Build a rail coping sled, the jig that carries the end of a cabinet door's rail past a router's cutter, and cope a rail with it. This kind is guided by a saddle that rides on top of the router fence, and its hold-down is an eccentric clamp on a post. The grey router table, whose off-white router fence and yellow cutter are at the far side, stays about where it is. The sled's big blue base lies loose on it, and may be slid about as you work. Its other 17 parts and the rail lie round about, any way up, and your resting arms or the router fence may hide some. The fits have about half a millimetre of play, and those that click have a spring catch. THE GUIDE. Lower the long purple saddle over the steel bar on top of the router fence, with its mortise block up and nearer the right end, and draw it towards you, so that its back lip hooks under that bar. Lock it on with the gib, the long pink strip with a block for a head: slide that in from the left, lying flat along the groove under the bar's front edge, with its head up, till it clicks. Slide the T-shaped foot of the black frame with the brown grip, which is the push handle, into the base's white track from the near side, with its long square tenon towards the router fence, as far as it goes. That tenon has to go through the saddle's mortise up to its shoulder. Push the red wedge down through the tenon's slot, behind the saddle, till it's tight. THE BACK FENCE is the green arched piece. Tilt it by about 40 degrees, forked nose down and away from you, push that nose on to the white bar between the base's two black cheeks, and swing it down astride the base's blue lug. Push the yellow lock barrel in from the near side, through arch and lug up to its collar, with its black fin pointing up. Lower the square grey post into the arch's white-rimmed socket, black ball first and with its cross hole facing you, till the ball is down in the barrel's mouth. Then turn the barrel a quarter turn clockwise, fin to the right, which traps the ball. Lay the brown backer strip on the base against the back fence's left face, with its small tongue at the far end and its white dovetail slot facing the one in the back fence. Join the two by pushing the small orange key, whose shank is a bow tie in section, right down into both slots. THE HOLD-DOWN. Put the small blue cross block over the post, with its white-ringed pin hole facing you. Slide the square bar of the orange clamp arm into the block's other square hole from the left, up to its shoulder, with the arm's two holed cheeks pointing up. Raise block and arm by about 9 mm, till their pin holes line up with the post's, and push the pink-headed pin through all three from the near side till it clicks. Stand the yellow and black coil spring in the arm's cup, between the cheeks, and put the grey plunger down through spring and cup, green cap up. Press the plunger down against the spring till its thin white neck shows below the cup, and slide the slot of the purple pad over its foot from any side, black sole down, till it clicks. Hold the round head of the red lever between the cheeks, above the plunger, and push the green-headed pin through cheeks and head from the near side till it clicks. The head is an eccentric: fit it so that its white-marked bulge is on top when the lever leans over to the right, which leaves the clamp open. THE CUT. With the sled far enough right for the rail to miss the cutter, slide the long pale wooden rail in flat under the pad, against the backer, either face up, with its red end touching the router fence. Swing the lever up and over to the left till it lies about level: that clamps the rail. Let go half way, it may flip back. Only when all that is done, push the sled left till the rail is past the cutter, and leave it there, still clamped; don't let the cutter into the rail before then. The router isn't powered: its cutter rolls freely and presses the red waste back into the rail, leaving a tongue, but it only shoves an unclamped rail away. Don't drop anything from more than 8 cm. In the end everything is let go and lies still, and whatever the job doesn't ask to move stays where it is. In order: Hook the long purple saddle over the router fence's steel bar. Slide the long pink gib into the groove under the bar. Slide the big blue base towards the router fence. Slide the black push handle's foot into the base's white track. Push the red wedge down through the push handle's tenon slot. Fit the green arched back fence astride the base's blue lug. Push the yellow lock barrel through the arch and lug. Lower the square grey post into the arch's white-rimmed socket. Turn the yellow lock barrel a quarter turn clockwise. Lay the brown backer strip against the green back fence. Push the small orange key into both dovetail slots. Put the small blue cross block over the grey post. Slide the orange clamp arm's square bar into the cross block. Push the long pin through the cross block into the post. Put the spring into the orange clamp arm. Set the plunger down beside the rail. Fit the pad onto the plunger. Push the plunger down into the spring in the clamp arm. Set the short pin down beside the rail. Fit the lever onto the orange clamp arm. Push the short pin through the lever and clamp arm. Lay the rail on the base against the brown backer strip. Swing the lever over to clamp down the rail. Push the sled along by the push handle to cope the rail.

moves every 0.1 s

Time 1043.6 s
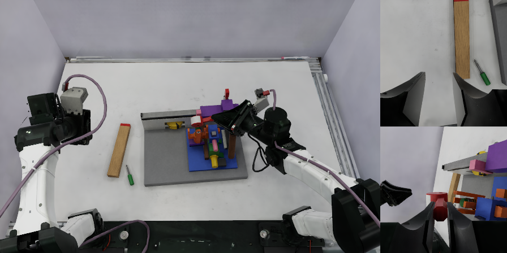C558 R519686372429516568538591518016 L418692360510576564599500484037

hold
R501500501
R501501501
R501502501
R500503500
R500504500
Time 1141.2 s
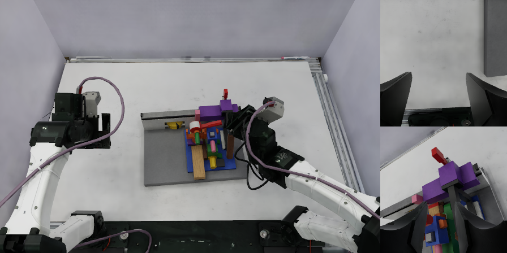C558 R535687373492525596582557492037 L427694354504584554600498496073

R485496485513509529500 L480496518510512500500
R489494485513509530500 L482495519510512500500
R493494485511509529500 L486495518510511500500
R495495485510508528500 L489496518509511500500
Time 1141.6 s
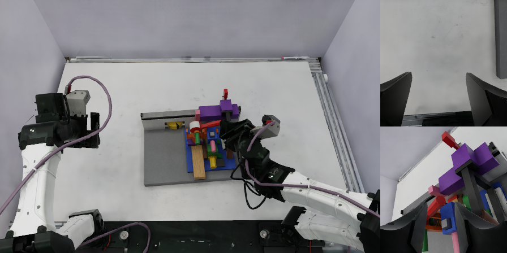C558 R529690367490515598567574495037 L419693355505581558600500491073

R497495486509507526500 L493496517508510500500
R499498486508507525500 L494496517508509499500
R501500487507506522500 L498497516507507499500
R502503488505506520500 L500498516506506499500
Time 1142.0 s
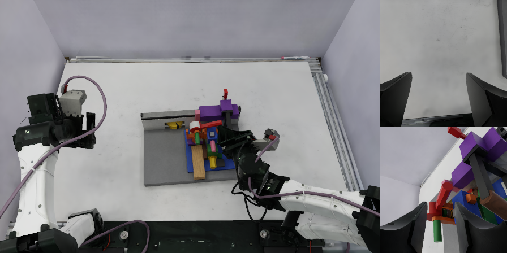C558 R527690362490507599550587499037 L417692356506580560599501488073

R503505489504505518500 L502498515506506499500
R503505490504505517500 L502498514505505498500
R504505492503504514500 L503499514505505498500
R504505494502504511500 L502499514505504498500
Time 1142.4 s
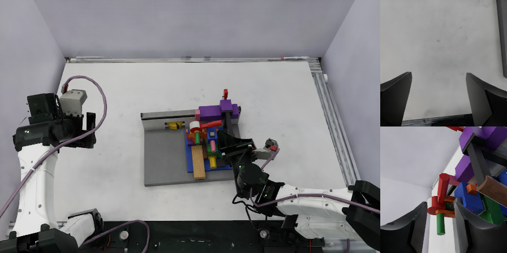C558 R526692359491503600538592500037 L417692356507579560599502487073

R505503496502503509500 L502499514505504498500
R504505497501503508500 L502499514505504498500
R503507501501502505500 L502499514505504498500
R502506504500502503500 L502499514505504498500
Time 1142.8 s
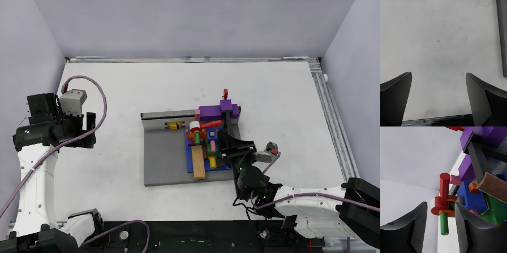C558 R526692359492501600532595501037 L417692357507579561599502486073

R501505506 L502499513505504498500
R501504506 L501500512504503498500
R501503507 L501502509502502499500
R500501505 L500503506
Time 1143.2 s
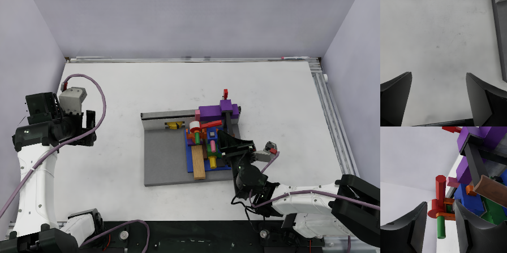C558 R526694361493502600532595501037 L417691359509577563599501485073

R499499503 L500504505
R499498502 L500504505
R499498502 L500504505
R499498502 L500504505
R499498502 L500504505
R499498502 L500504505
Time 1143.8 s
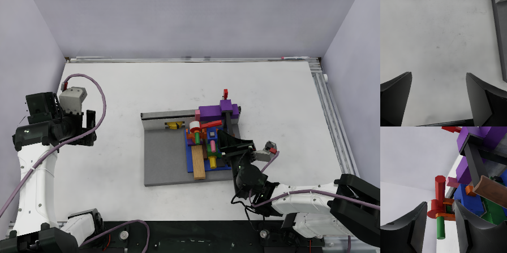C558 R526694361493502600532595501037 L417691359509577563599501484073

R499499502 L500503504
R500498502 L500502502
R499498501 L500502501
R500497501
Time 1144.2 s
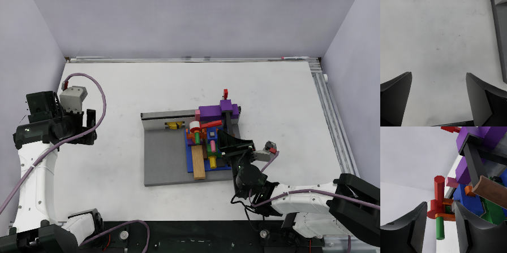C558 R526694361493502600532595500037 L417692360510577564599501484073

R499498501
R499498501 L500502499
R499497501 L500502499
R499498501 L500502499
R500498501 L500502499
R500498501 L500502499
R499498501 L500502499
R499498501 L500502499
R500498501 L500502499
R499498501 L501502499
R499498501 L501502499
R499498501
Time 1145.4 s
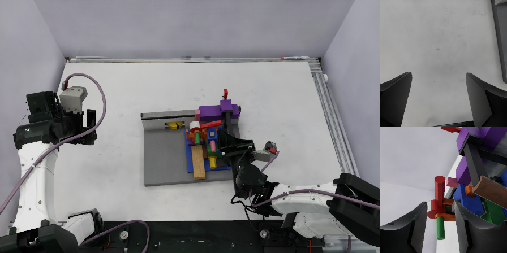C558 R526694361493502600531595501037 L417692360510577563599501484073

R499498501
R500498501
R498498509
R497499516501501502500
R497498516
R494496515502499503500
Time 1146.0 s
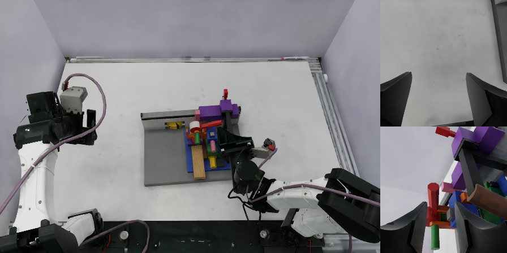C558 R527696365495503600533595499037 L417692360510577563599501484074

R493492513502498504500
R493491514502499504500
R494492509502499503500
R494493507502498502500
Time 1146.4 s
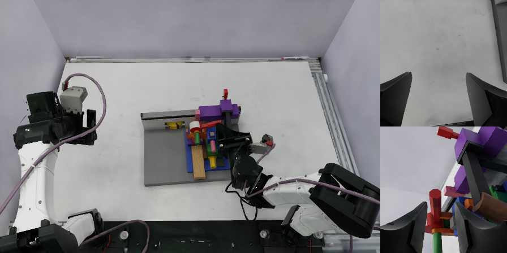C558 R525696368494502600531595500037 L417692360510577563599501484074

R495495508
R495495510
R495495508
R495494507
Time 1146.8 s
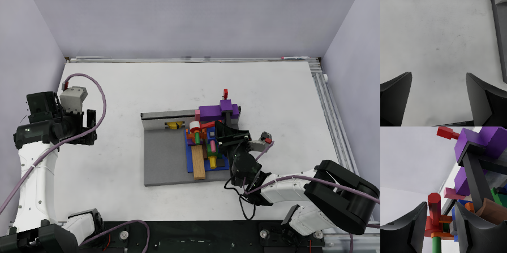C558 R525696370494502600531595500037 L417692360510577563599501484074

R496494507
R497494506
R497494504
R497494502
